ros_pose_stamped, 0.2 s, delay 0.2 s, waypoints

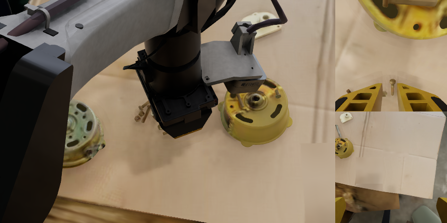R 278 -273 310, 46 1 -89, 0 -100 -1, 94. L 392 30 28, 0 0 -100, -92 -39 1, 14. Camera -5 -12 705, 51 7 -86, 4 -100 -6
right_pose: {position: {x: 0.2782, y: -0.2730, z: 0.3096}, orientation: {x: -0.972, y: -0.001, z: -0.237, w: 0.006}}
right_gripper: {position: 0.0940}
left_pose: {position: {x: 0.3919, y: 0.0301, z: 0.0282}, orientation: {x: 0.834, y: -0.551, z: -0.001, w: 0.002}}
left_gripper: {position: 0.0136}

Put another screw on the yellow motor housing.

right_pose: {position: {x: 0.2783, y: -0.2730, z: 0.3099}, orientation: {x: -0.971, y: -0.001, z: -0.237, w: 0.006}}
left_pose: {position: {x: 0.3892, y: 0.0286, z: 0.0161}, orientation: {x: 0.834, y: -0.552, z: -0.013, w: 0.005}}
left_gripper: {position: 0.0127}
